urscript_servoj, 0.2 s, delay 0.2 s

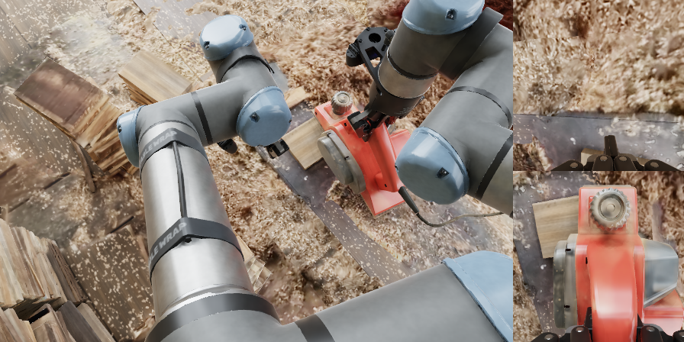R joints -46 -106 -93 -72 90 23, 510 40 161, -1 -1 -100, 35 -94 0, 33. L joints -75 -107 -105 -72 79 -103, 524 219 66, -18 -25 -95, 85 45 -27, 0. Camera 194 281 811, 37 -3 -93, -9 -100 0
servoj([-0.7953, -1.8416, -1.6263, -1.2581, 1.5720, 0.4048]) # right
rq_move(160) # right
servoj([-1.3018, -1.8762, -1.8251, -1.2554, 1.3772, -1.8010]) # left
rq_move(255) # left

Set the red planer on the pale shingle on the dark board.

servoj([-0.7904, -1.9044, -1.5357, -1.2734, 1.5726, 0.3675]) # right
rq_move(255) # right
